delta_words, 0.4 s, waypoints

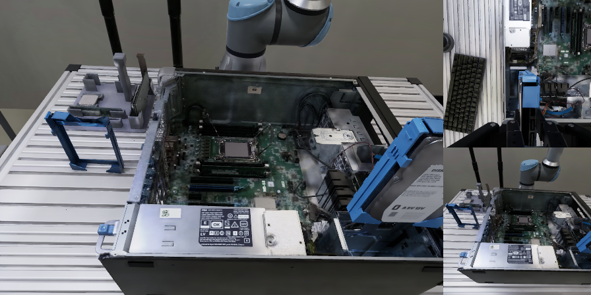R 231 150 175, 0 100 1, 1 -1 100, 24. Camera 482, 4 72 69, 100 -5 0

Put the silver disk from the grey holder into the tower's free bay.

R right 1 down 110 away 1 tipaway 0 close 24
